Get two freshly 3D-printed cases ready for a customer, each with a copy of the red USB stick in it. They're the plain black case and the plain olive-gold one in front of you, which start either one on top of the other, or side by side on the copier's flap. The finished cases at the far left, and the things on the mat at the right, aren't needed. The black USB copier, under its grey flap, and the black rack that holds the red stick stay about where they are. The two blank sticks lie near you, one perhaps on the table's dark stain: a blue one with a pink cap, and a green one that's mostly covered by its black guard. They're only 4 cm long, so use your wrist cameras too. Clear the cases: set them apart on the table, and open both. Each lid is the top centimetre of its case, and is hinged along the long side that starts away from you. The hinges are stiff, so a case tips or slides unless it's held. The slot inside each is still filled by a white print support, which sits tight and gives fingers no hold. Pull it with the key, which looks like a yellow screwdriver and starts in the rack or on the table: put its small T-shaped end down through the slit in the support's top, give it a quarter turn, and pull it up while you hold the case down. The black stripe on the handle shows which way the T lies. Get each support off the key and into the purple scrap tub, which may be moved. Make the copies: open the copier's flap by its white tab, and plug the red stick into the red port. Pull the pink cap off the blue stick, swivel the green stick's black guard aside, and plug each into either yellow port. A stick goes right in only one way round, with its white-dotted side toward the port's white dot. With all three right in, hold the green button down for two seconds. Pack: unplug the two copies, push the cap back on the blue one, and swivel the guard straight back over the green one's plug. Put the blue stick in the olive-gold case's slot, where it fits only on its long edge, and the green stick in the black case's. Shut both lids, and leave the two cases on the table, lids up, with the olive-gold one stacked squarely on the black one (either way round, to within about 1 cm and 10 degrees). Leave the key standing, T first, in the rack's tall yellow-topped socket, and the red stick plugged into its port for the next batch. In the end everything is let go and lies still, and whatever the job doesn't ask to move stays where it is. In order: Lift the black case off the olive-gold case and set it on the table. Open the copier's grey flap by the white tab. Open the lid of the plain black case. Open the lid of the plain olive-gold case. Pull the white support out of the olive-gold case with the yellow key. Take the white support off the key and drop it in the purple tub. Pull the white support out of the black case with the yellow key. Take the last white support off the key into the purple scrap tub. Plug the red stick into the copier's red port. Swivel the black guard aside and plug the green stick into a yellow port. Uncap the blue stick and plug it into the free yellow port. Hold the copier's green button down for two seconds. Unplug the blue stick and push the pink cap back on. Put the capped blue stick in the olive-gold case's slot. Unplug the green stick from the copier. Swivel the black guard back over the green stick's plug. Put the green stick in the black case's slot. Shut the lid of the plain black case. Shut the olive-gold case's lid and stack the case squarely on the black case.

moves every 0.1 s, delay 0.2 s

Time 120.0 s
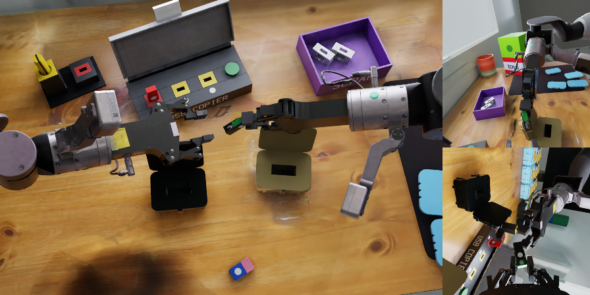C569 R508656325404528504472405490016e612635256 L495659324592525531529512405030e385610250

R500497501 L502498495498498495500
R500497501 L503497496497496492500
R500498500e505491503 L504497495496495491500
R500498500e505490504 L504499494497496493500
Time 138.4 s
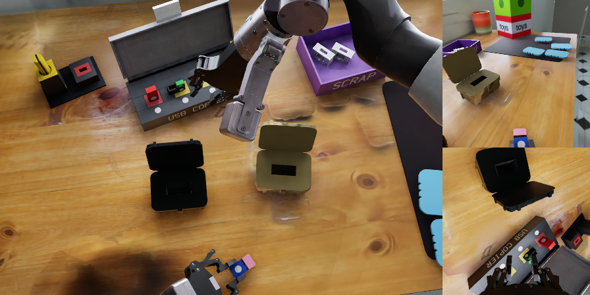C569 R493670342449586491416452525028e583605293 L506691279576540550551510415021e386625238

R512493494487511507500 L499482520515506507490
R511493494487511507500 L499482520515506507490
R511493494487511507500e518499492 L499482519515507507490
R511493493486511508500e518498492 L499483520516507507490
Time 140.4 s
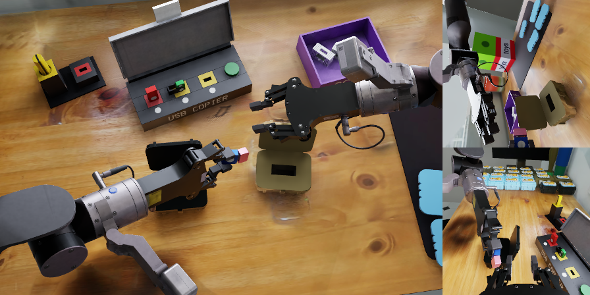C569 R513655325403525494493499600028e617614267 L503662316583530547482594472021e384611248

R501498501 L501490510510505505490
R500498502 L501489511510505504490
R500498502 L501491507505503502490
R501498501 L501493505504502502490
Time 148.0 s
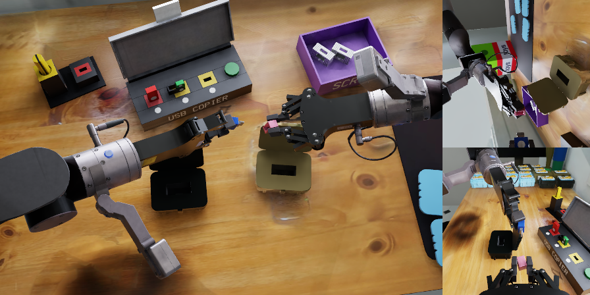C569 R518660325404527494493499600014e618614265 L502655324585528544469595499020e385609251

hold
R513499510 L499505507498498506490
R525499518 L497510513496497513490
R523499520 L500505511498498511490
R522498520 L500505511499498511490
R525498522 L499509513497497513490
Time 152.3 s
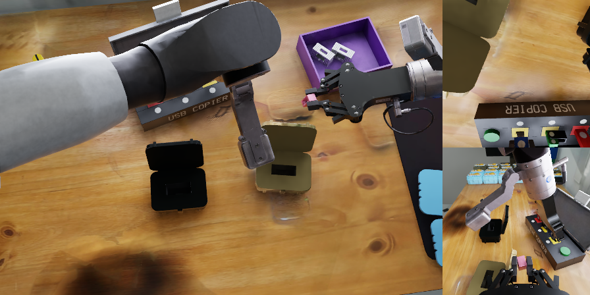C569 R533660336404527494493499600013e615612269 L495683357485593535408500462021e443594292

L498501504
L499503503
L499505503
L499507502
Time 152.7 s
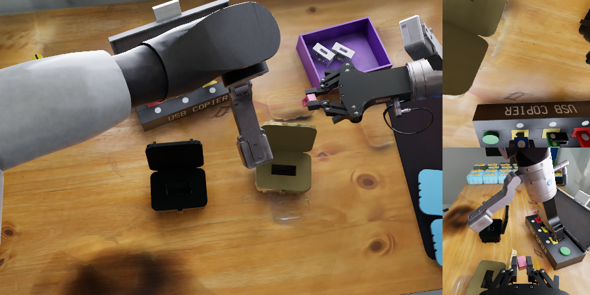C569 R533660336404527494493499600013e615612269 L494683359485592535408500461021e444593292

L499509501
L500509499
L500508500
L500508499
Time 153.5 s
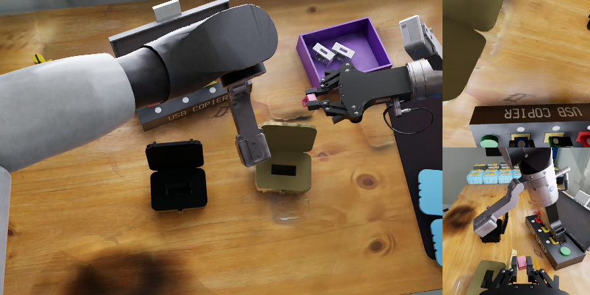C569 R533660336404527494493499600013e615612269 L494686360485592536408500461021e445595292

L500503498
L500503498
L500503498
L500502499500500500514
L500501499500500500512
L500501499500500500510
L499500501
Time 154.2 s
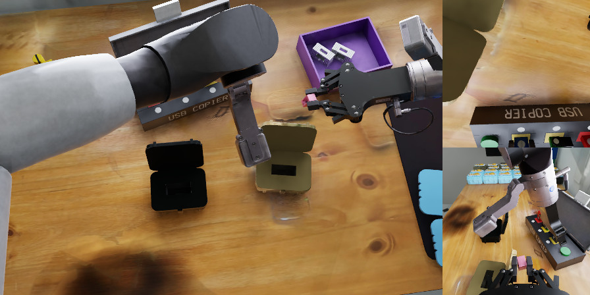C569 R533660336404527494493499600013e615612269 L494686360485592536408500462030e445595292

L500486499
L501473497
L513471507503501496500
L524478517505503492500
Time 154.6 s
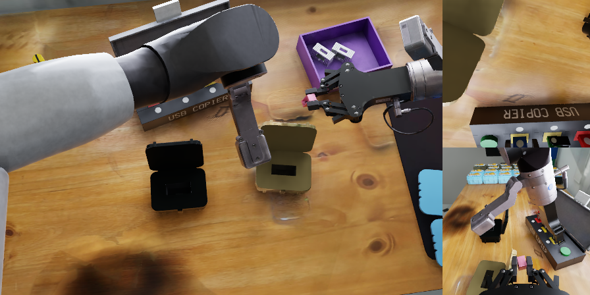C569 R533660336404527494493499600013e615612269 L494682359484592535408499462032e445593292

L524484517505504492500
L521498516505503493500
L519511515504503493500
L516516510503502495500
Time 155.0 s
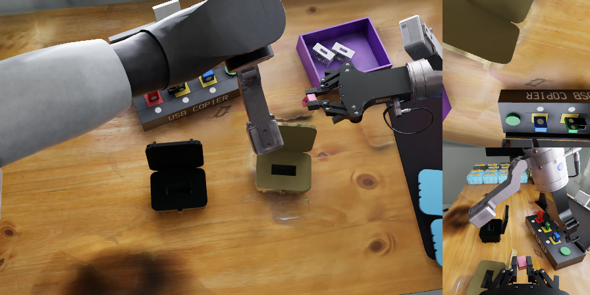C569 R533660336404527494493499600013e615612269 L503676365496591542407512466032e445592292

L512514508502502496500
L508509505501501497500
L501509503
L500510501
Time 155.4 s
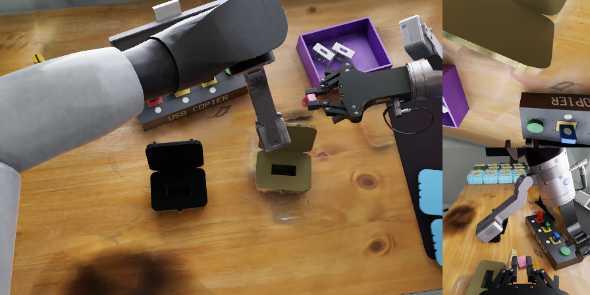C569 R533660336404527494493499600013e615612269 L509681368504589545407519470032e448596292

L500510500e500513499
L500509501e499513499
L500506499
L499505500
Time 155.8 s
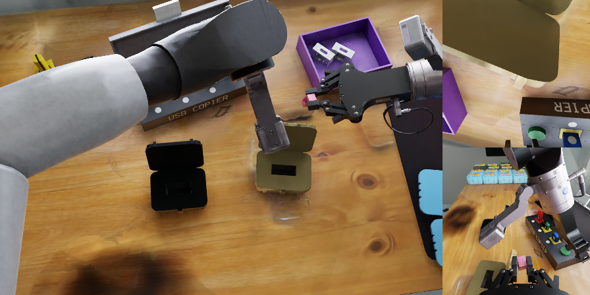C569 R533660336404527494493499600013e615612269 L509685369504589545407519470032e448599292

L499506501
L499508501
L499506500
L499505499
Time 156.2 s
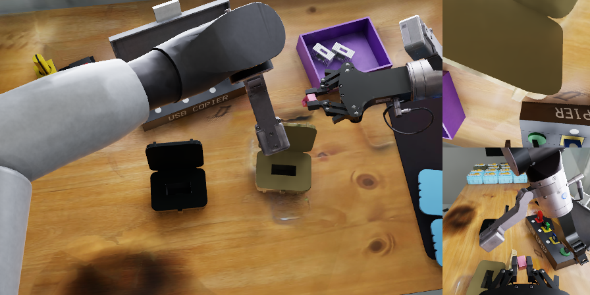C569 R533660336404527494493499600013e615612269 L509686369504589545407520470032e448601292

L499505498e498508499
L499505498e498508499
L499505497
L499505498
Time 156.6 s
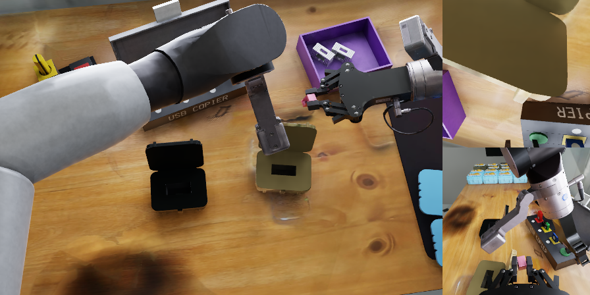C569 R533660336404527494493499600013e615612269 L510686370504589546407520470032e449602291

L499505498
L498505497
L498505497
L499505497
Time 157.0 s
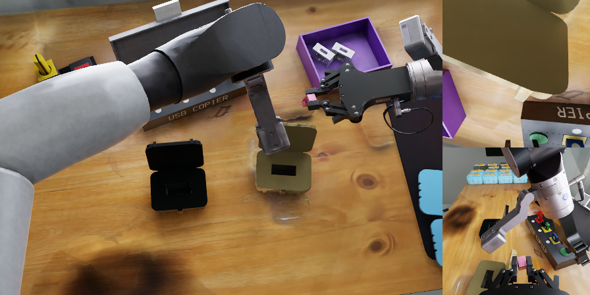C569 R533660336404527494493499600013e615612269 L510686370504589546407520470032e448602291

L499505497
L498505497
L498505497
L499505497
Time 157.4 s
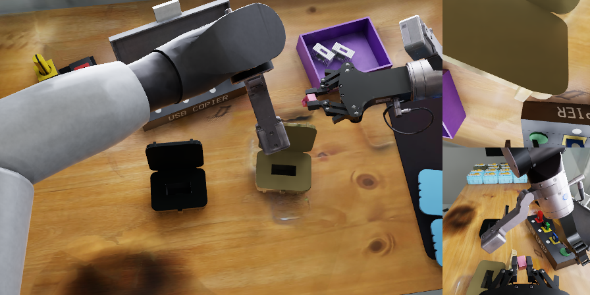C569 R533660336404527494493499600013e615612269 L510686370504589546407520470032e448602291

L499505497
L498505497
L498505497
L499505497
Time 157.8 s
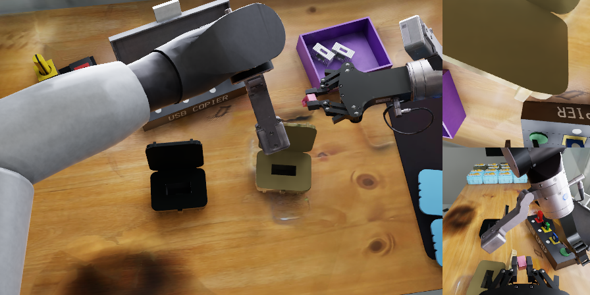C569 R533660336404527494493499600013e615612269 L510686370504589546407520470032e448602291

L499505497
L498505497
L498505497
L499505497
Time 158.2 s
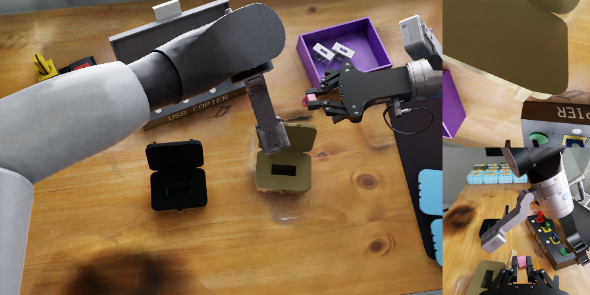C569 R533660336404527494493499600013e615612269 L510686370504589546407520470032e448602291

L499505497
L498505497
L498505497
L499505497
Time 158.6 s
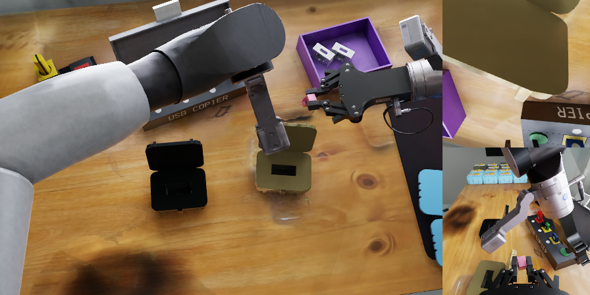C569 R533660336404527494493499600013e615612269 L510686370504589546407520470032e448602291

L499505497
L498505497
L498505497
L499494497
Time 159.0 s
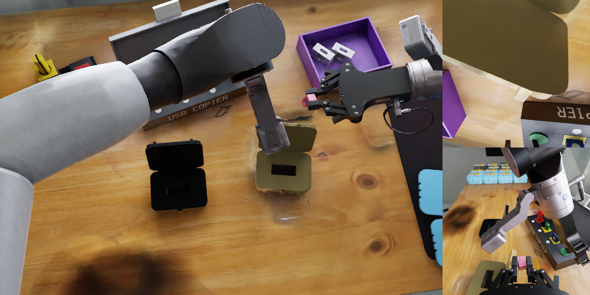C569 R533660336404527494493499600013e615612269 L510686370504589546407520470032e448602291

L499484497
L485474489498498505500
L471470481496495510500
L472486483497495509500
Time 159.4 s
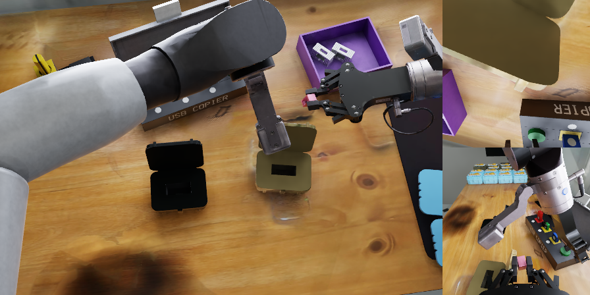C569 R533660336404527494493499600013e615612269 L507682366500590543406515468032e446599292

L480503488498497507500
L482511489498498506500
L486510491498498504500
L488508493498498504500
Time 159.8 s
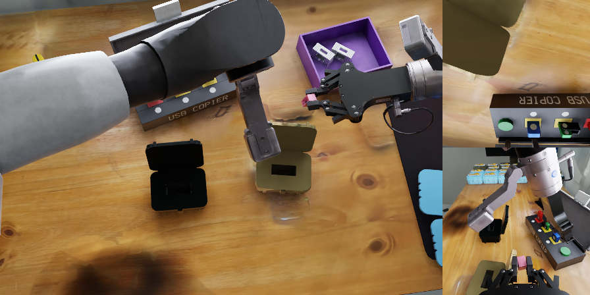C569 R533660336404527494493499600013e615612269 L498680360488591540407504463032e443595292

L493505496
L497506500e504494500
L498507502e505495501
L497504506
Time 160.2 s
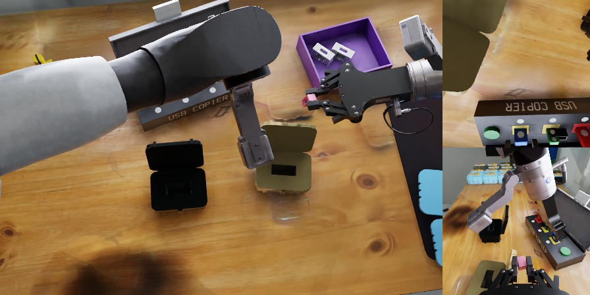C569 R533660336404527494493499600013e615612269 L495683358485592537408500461032e443596292

L498505505
L499507503
L499505502
L499503502
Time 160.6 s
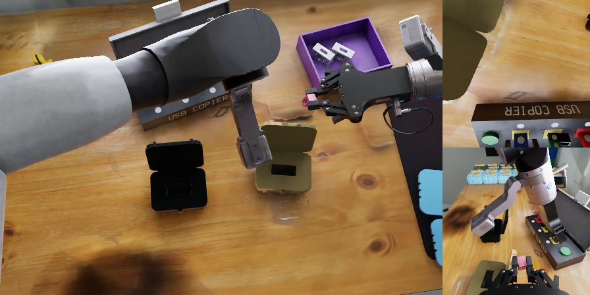C569 R533660336404527494493499600013e615612269 L494685360484591538408500461032e444595292

L499503502
L499503502500500500469
L499502501500500500469e503496500
L500501501501500500481e503495500
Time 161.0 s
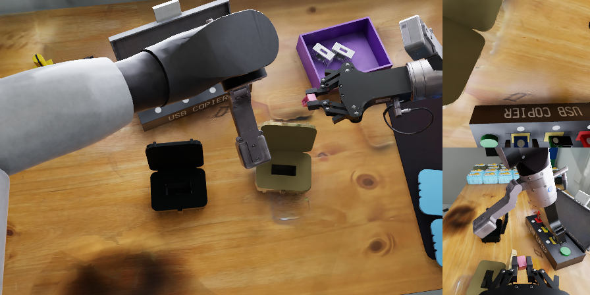C569 R533660336404527494493499600013e615612269 L494686360484591538408500461020e444596292

L500501501501500500481
L499501500500500500481
R500500500500500500490
R500500500500500500491
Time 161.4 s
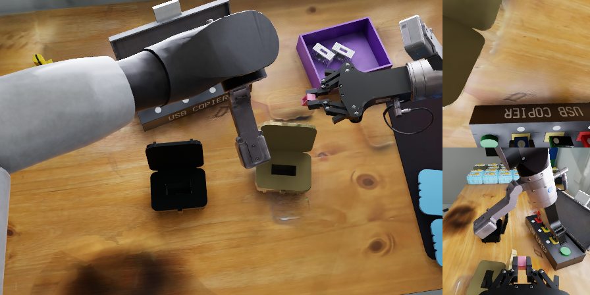C569 R533660336404527494493499600011e615612269 L494686361484591538408500461020e445595292

R500500500500500500491 L500497500
L500492500
R487498493499503500491 L499486501
R474496486499505500491 L499482501
R479497484 L500486501
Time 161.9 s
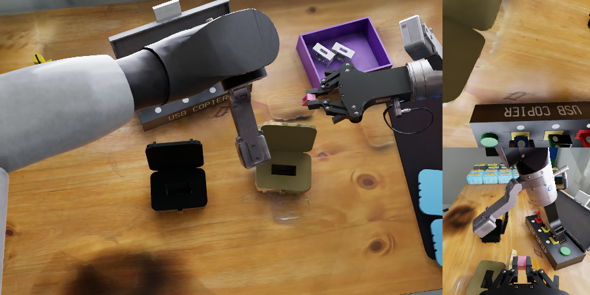C569 R531660336404527497497499600011e616611268 L494684360484591538408500461020e444593292

R479498485499502501491 L502488494502501493490
R473498485498505501491 L504488486503503486490
R478499484 L501490490503503489490
R479499485499502500491 L501490489503503489490
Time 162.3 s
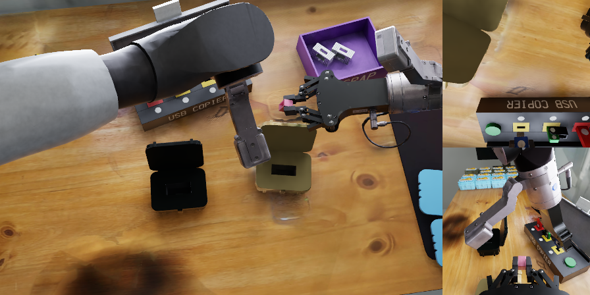C569 R520658331403526502503500600011e619610265 L495679357494592540407510463020e437591290

R473498485499504500491 L504488486504503485490
R478498484 L500490490503502489490
R492500492 L501489488503503488490
R499502498 L505486485504504483490
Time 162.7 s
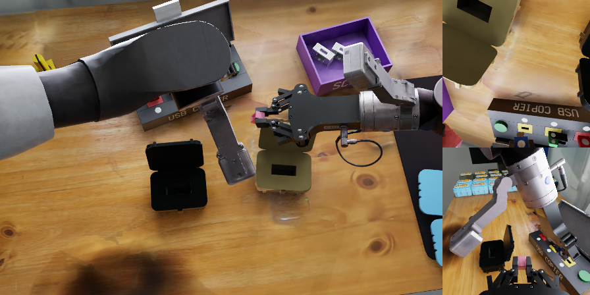C569 R511657325403525505506501600011e620610264 L495676352511590543409526468020e422590286

R500502499 L502486482504504482490
R500502499 L502487480504504482490
R500502499 L502487480504504481490
R500502499 L502487480504503481490
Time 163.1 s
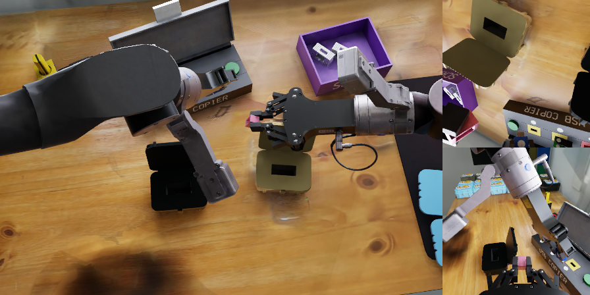C569 R511657325403525505506501600011e620610264 L498670345536581547417551476020e408591279

R500502499 L502488480504503482490
L502488480504504482490
L502488480504504482490
L501488481504504482490
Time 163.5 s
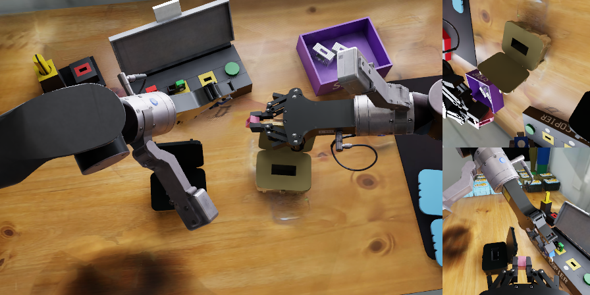C569 R511657325403525505506501600011e620610264 L500664337559564549433573485020e396596268

L501490482503504484490
L500493485502503487490
L500495487502502489490
L499498493501501494490
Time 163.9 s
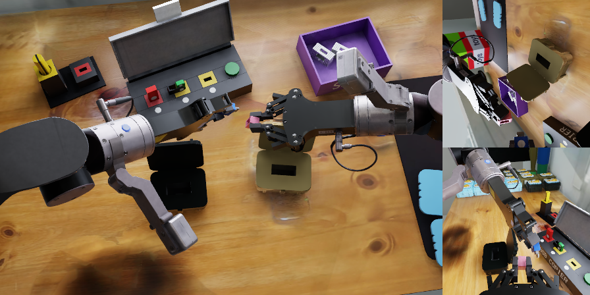C569 R511657325403525505506502600011e620610264 L501659330576545547452588493020e389600260

L500499494501501496490
L501496494502501495490
L500498493501501494490
L500498494501501494490
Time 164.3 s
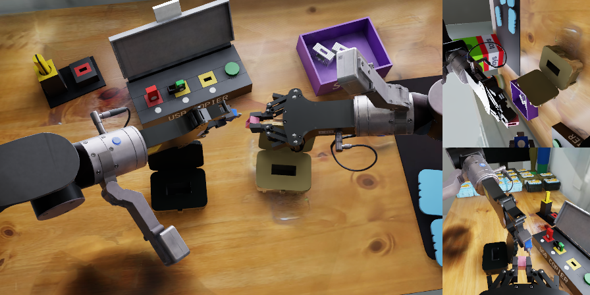C569 R511657325403525505506502600011e620610264 L502657327580537547460592496020e387601257

L499498494501501495490
L499498494501501495490
L499499496500501497490
hold
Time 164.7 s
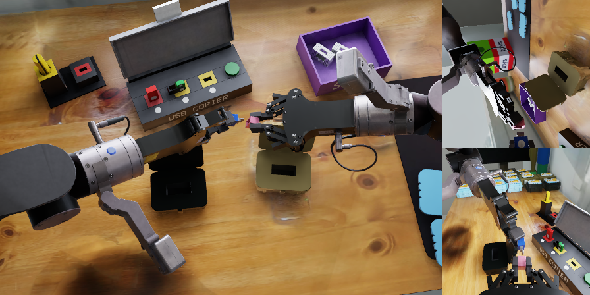C569 R511657325403525505506502600011e620610264 L502655325584528546469595498020e386603255

hold
L499500502
L499500502
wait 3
R499500499500497501491
R498500499500494502491
R498500501500493502491
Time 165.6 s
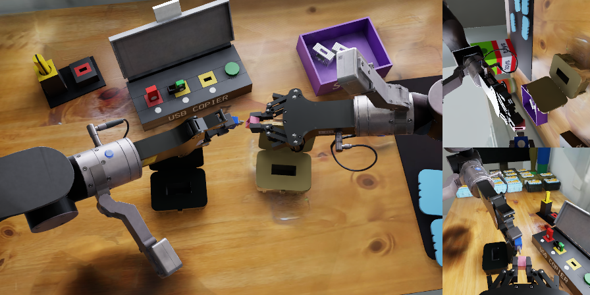C569 R511658325403525503504502600011e619610265 L502655324584528545469595498020e386603255

R498499502500492502491
R497497503501496501491
R496496504
R496496501
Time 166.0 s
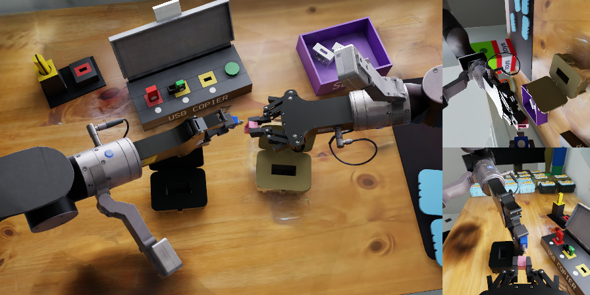C569 R510658324403523494494502600011e616612268 L502655324584528545469595498020e386603255

R495496501
R496496500
R497497498
R496496498
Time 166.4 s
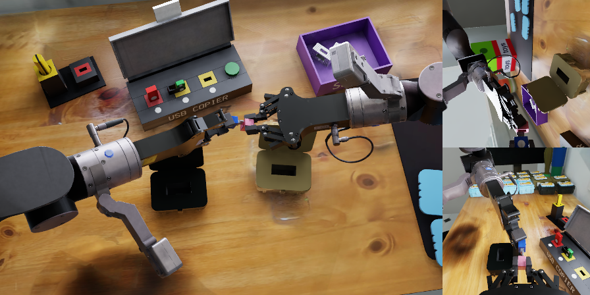C569 R509658325403523494494502600011e616612269 L502655324584528545469595498020e386603255

R494496499
R492495499
R490494499
R500500500500500500491 L502500498
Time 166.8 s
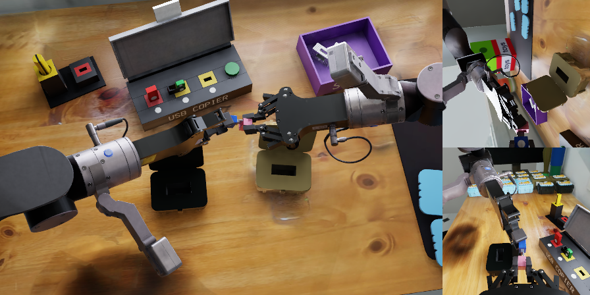C569 R508658325403524495496502600011e616612269 L501656325584529546469595498020e386603255

R500500500 L503499497
L503499497
R498499500 L502499498
R499498500 L502499498
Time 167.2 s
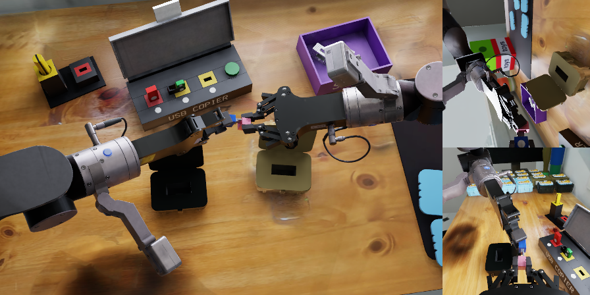C569 R508659325403525495496502600011e616612269 L501656325584529546469595498020e386603254

R499498500 L502500498
R500497501500499501491 L502500498
R501496501501498501491 L502499498
R502496502501497501491 L502499498
R502495503501497501491 L502500498
R501495503 L501500499
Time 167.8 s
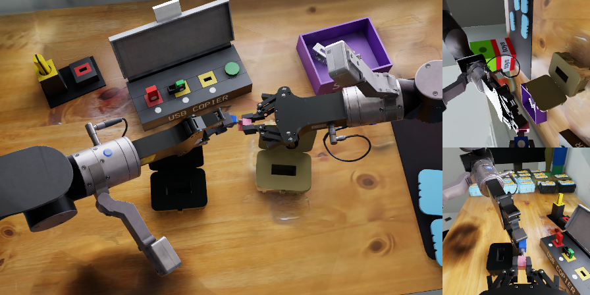C569 R509659325403524492492502600011e615612270 L502656325584529546469595498020e386603254

R500496502
R500497502
R500497502
R499497501
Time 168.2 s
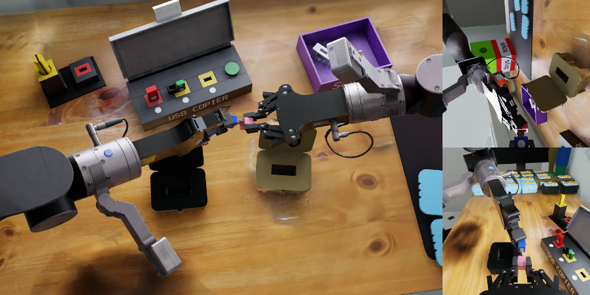C569 R509658325403524491491502600011e614612270 L502656324584528546469595498020e386603255

R499496501
R499497501
R499497501
R499497501
R499497501
R499497501
R499497501
R500497501
R500498501
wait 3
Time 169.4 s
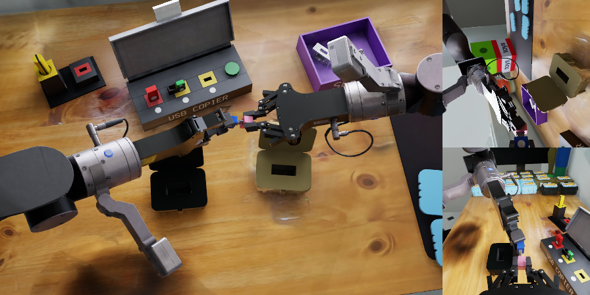C569 R509657325403524491491501600011e614612270 L502656324584528545469595498020e386603255

R499499500
R497498500501500501491
R496499499
R497500497
R497499497
R497499498
R494499498
